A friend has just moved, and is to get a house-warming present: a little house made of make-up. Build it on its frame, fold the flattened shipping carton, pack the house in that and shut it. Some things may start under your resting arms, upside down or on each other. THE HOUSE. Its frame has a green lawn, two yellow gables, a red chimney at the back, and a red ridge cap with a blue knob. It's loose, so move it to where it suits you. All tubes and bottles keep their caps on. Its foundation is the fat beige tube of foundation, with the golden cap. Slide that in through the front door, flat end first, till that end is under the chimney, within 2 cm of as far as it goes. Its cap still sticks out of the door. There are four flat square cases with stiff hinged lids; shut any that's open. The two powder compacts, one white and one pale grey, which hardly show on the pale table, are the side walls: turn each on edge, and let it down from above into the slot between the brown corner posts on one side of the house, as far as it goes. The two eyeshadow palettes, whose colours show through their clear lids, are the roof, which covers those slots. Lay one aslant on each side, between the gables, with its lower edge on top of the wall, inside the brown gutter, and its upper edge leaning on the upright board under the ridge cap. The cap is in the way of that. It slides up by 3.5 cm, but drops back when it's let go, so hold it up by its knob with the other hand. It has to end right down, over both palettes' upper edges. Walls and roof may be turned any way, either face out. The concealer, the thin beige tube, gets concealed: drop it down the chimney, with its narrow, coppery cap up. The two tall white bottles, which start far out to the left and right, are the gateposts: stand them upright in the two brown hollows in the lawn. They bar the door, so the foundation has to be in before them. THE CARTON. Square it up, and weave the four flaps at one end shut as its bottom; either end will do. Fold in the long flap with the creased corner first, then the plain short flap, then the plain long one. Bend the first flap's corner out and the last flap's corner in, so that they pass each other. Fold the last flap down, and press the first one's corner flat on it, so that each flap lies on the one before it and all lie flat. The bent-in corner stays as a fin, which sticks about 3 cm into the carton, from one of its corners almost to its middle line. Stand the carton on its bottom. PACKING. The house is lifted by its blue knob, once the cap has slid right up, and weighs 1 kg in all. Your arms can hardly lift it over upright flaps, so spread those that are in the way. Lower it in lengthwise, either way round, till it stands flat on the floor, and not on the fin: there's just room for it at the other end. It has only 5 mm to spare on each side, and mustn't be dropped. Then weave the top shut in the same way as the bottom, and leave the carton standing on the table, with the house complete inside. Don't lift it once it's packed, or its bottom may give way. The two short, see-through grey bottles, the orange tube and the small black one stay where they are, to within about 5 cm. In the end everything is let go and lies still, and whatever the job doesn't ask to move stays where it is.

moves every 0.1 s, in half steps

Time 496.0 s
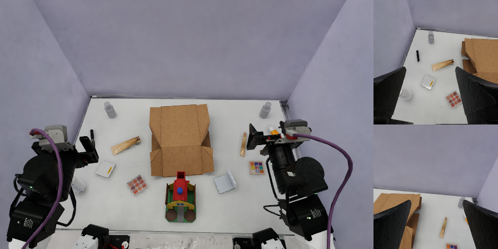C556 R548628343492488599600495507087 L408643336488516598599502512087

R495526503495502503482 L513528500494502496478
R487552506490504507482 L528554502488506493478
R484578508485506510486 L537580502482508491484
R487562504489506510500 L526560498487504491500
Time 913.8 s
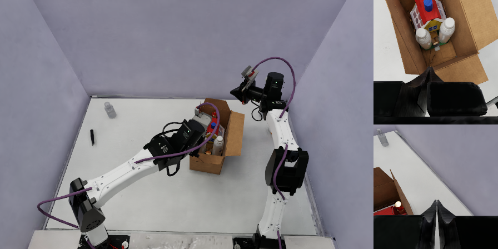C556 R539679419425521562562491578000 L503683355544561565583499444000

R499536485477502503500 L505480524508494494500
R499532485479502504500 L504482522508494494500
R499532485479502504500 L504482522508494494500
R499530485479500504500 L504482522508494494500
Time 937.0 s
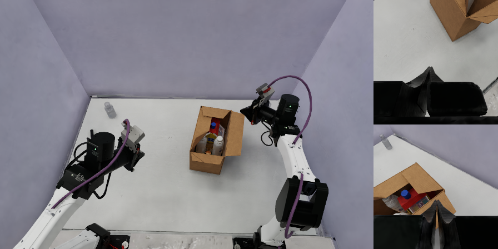C556 R548679392437525573577512563000 L453675341558550564574500433000

R550540457479530517500
R549534455486534516500
R546532453490538516500
R539536456489534514500
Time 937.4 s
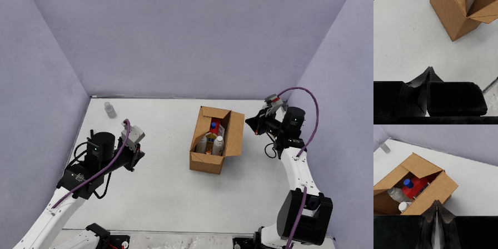C556 R553684383444527578583525550000 L453676341558550564574500433000

R532540453492534515500
R526538454495534513500
R523554446494534514500
R508564454492536515500
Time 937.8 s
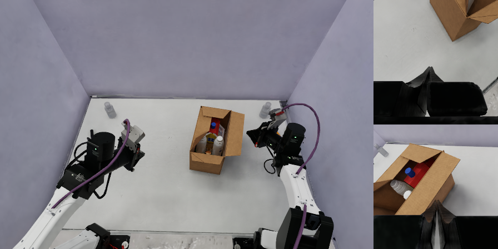C556 R554689374451527583586533540000 L453676341558550564574500433000

R497562472495536513500
R490564485495534513500
R488552512498526510500
R495530534502520504500
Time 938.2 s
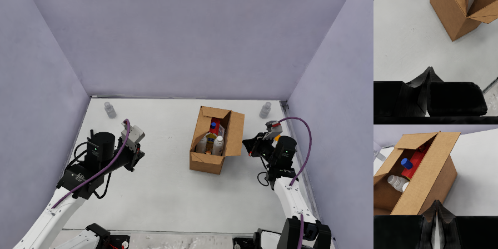C556 R551697368458528586587541529000 L453676341558550564574500433000

R503516547504516500500
R505522547502512499500
R505518542502510499500
R504506540505510497500
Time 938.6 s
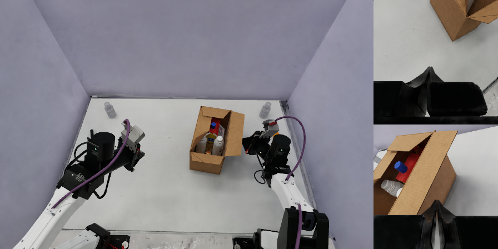C556 R549701373461529587587542525000 L453676341558550564574500433000

R502498539507508496500
R502496539507508496500
R503502538505508497500
R506504535505508497500
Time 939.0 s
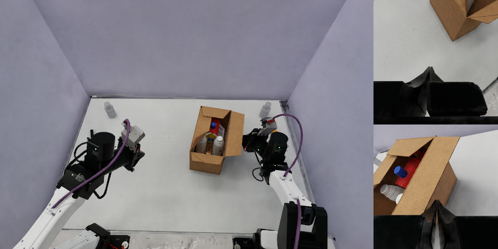C556 R548701376461528588587542525000 L453676341558550564574500433000

R507504528505508497500
R508502525505508497500
R508498521505506497500
R508500521505506497500
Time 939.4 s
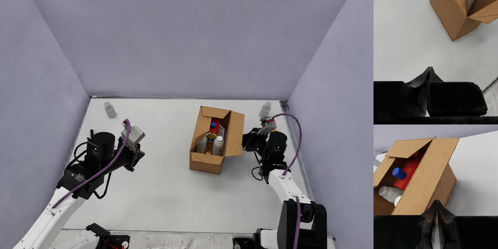C556 R548701377462527588587542525000 L453676341558550564574500433000

R507500519504506498500
R507502519504506498500
R507502519504506498500
R509502518504506498500
R509502518504506498500
R509502518503506496500
R509502518503506496500
R509502518503506496500
R508504516503506496500
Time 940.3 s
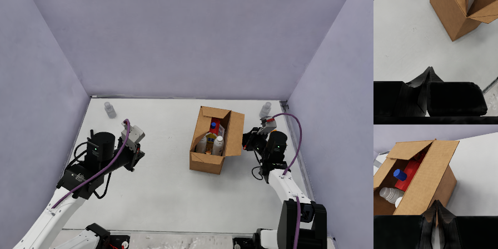C556 R548700377462527588587542525000 L453676341558550564574500433000

R508506516503506496500
R507506514503506496500
R506502513504504498500
R506500513
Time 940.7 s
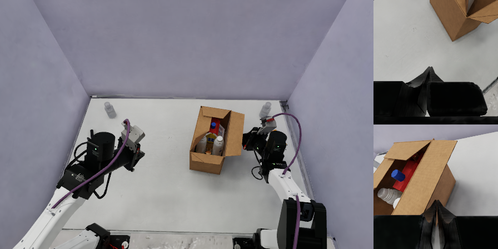C556 R548701377463527589588541524000 L453676341558550564574500433000

R505502511
R505502511
R505502511
R505502511
R505502511
R505502511
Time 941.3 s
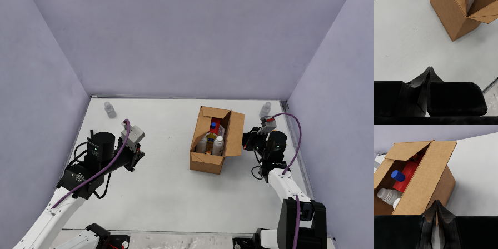C556 R549701378463527589588541524000 L453676341558550564574500433000

R504502509
R504500507
R503496505
R500496504
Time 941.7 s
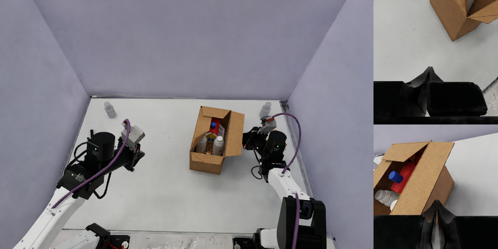C556 R549701379464527589588541524000 L453676341558550564574500433000

hold
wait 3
R500486504
R499474507499500498500
R498464505
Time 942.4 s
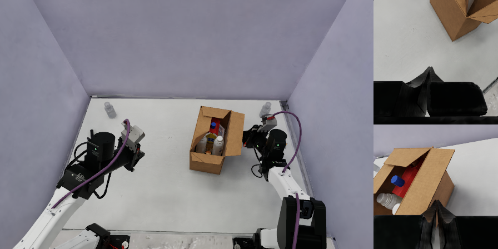C556 R549698380464525590588540524000 L453676341558550564574500433000

R496464500
R496470491493500499500
R496470487493500499500
R493464486
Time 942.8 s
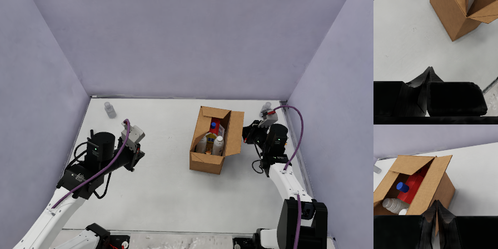C556 R549694382464526590589540524000 L453676341558550564574500433000

R488458486
R483460488
R480462487
R477464489
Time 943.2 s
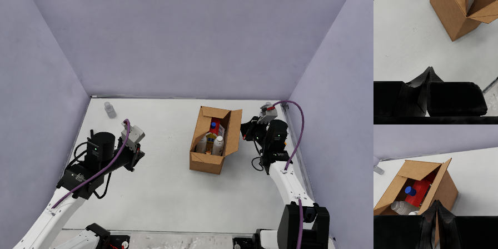C556 R546688382464526590589539524000 L453676341558550564574500433000

R473466491
R470468493
R465470493
R468476494
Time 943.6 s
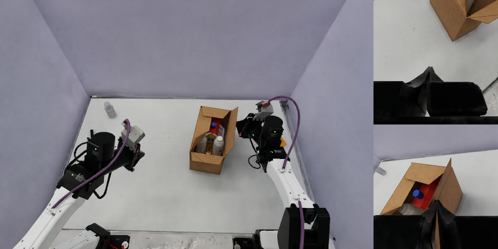C556 R541685383464527590589539524000 L453676341558550564574500433000

R468478494
R467482496
R465486497
R458498496497498504500
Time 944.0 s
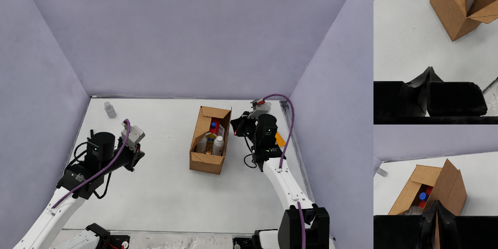C556 R537683383465527590590538523000 L453676341558550564574500433000

R456512497495498503500
R455530495490496503500
R456544497487496502500
R462552496487498502500
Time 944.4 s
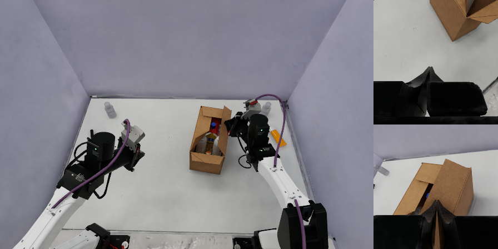C556 R531685384465528589589539523000 L453676341558550564574500433000

R467558496487500500500
R476572492482500500500
R482590487479500497500
R489612478473502495500
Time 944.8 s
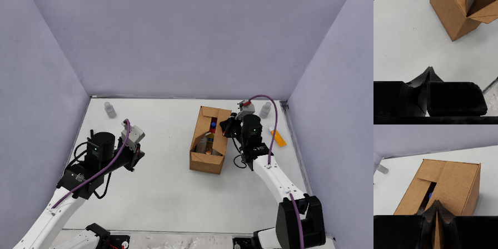C556 R527689385464530588589539522000 L453676341558550564574500433000

R497632470468502494500
R500618469470502493500
R502602468471500495500
R503598465470500493500
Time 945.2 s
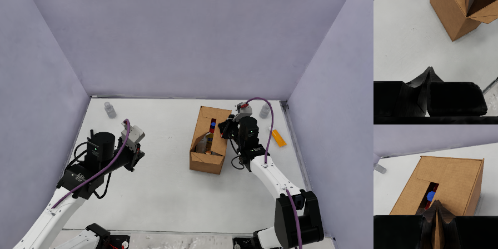C556 R526692386465530589589539522000 L453676341558550564574500433000

R505598464468500494500
R503572474478500495500
R500544482488498499500
R498518487498498501500
R496492496508498503500
R502468495506500504500
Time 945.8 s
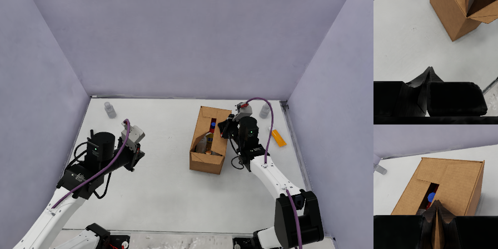C556 R525692386465529589589539522000 L453676341558550564574500433000

R507446492
R508454489
R508458489
R507474488
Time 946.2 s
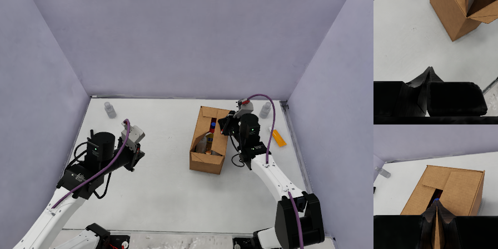C556 R525686387465526590589539523000 L453676341558550564574500433000

R508492485
R505496488
R505496491
R505494493
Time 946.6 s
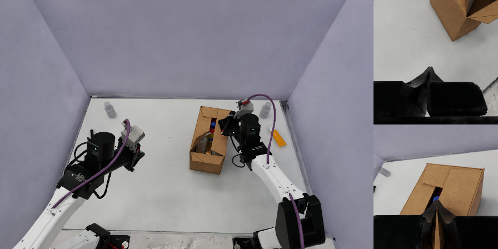C556 R525686386465528590589539523000 L453676341558550564574500433000

R505492493
R505492493
R504492494
R504492494
R504490494
R505492493
R505490493
R504490494
R504490494
R504490494
R506490495
R505490493
R504490494
R504492496
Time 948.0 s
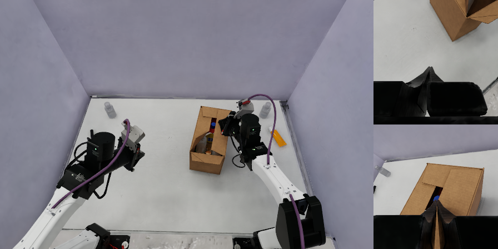C556 R525686386465528590589539523000 L453676341558550564574500433000

R504494496
R504496496
R504496496
R503496496
R491494473496488488500 L525514497510510497500
R480494450493478477500 L553528494520522495500
R474492430489468465500 L571538489530532492500
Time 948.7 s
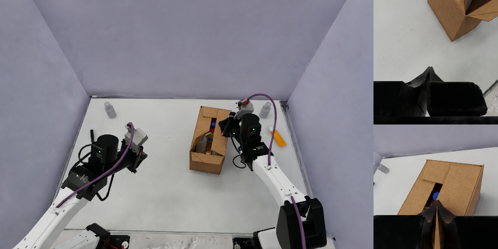C556 R525685383464531588590536524000 L456681341561549562571501430000

R469490419489460459500 L581528489538536490500
R467498411487454455500 L582508490546538484500
R472512407484454454500 L584496490551538481500
R475522401481452453500 L583494483552538479500
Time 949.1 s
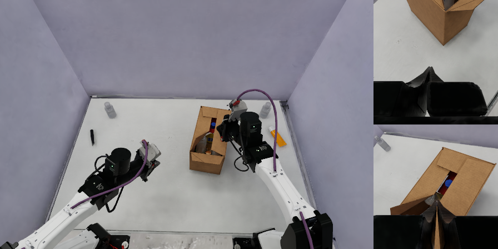C556 R521681374456539581590523538000 L466690338570542557560508420000

R476524398480450456500 L582492477552540479500
R479518394481448458500 L580490472553538476500
R482514391484448459500 L578488468553538476500
R484514392485448461500 L586490475547534477500
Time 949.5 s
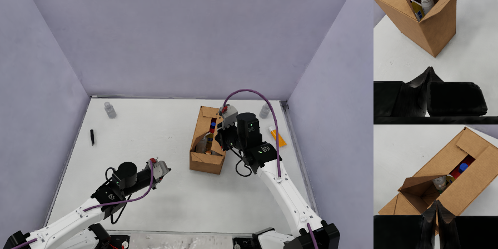C556 R517681360449554567582508557000 L477697333584525549544522413000

R486514395485450465500 L593490485543532479500
R490516413486458471500 L585482496535524480500
R494524429488468479500 L575474507529516481500
R497528444490476485500 L565464515522510485500
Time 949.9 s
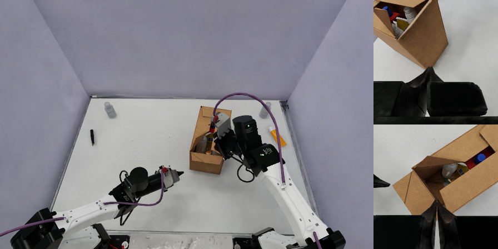C556 R516681350446563556572500569000 L489702332590516541536530411000

R496526455492482488500 L561462519516506488500
R495526462494484492500 L555458522513504489500
R495528467492486493500 L551450522513502487500
R498530470490488494500 L541454520513500489500
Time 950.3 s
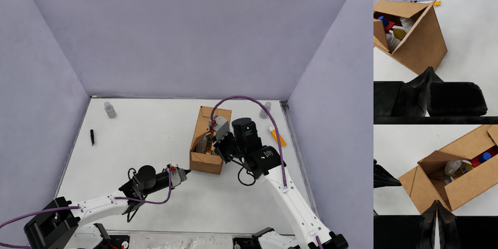C556 R515680347445564554569498573000 L496702334591514539534531411000

R498532474491490495500 L529460514511500490500
R497536472491492495500 L521464512508500494500
R497540472492492497500 L515464508507500492500
R497544470492492497500 L512464507508500494500
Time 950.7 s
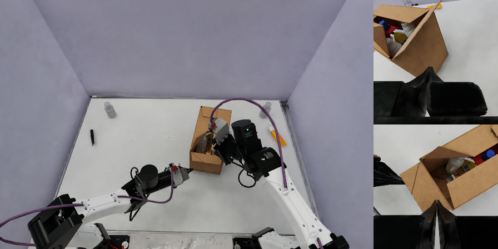C556 R515682345445565552568498573000 L498701335591512539534532411000

R496544473492494497500 L512468507508500494500
R494540479495494498500 L512470507506500495500
R494534483495494498500 L512470507506500495500
R495528489496496497500 L512470505506500495500
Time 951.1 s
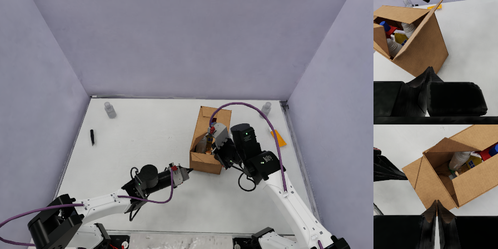C556 R515685342445567551567499574000 L498701335591512539534532412000

R496524493 L512470505506500495500
R496524493 L512472507506500495500
R499524494 L512470507506500495500
R499524494 L512470505506500495500
R499524494 L512470505506500495500
R499524494 L512470505506500495500
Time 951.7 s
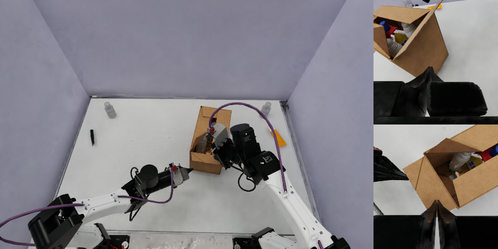C556 R515685342445566550567499575000 L498701335591512539534532412000

R499524494 L512470505506500495500
R499522494 L512470505506500495500
R500514496 L512470505506500495500
R500504500 L510474506506500495500
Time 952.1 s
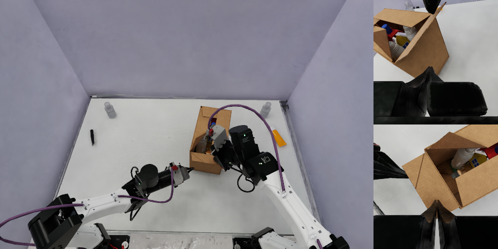C556 R515687341445568549566499575000 L498699336591511539534532412000

L506482504
L502492504
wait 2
L498488510500498500500
L495478518
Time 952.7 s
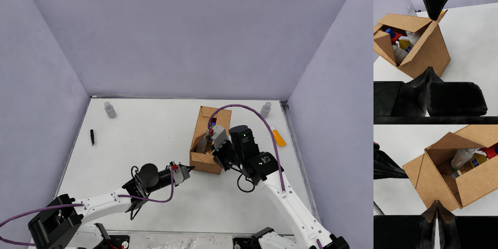C556 R515687341445568549566499575000 L499696336591508540535534413000

L494470523
L492474520
L486478521495500507500
L487478518495500507500
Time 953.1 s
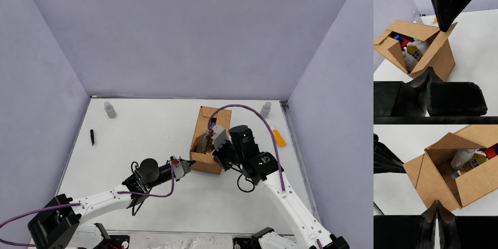C556 R515687342445568549566499575000 L500691340591507541537534413000

L491472518495502507500
L494470519496502504500
L501476520
R501504497 L504482521
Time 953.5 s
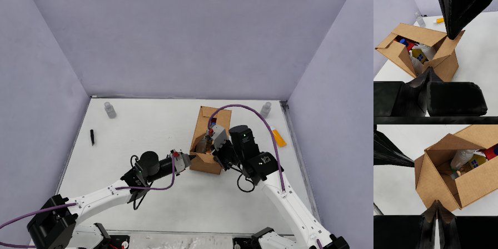C556 R515687342445567549566499575000 L500686343591507541536534413000

R501504497 L507492519
R501504497 L504510513496502504500
R501504497 L504522509495502507500
R501504497 L505524506495502507500
